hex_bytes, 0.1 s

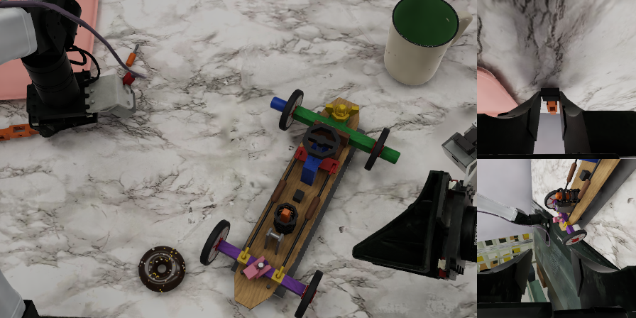R 129 537 127, -85 42 31, 46 88 9, 61. L -350 681 379, -15 99 -1, 17 1 -99, 25. Camera 697, -5 91 41, 100 5 0

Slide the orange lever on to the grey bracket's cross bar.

8008008008008008004BA7EE807797800800800D90
